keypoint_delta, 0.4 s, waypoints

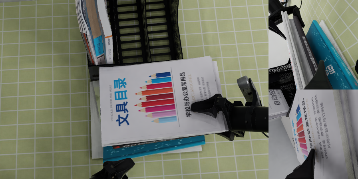R 167 962 228, -82 55 17, 48 81 -34, 82. L -21 983 101, 71 48 51, -27 86 -43, 55. Camera 1071, 0 96 30, 100 0 0

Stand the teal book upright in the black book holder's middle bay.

R500494507520538486485474498 L534520496479506522473499531
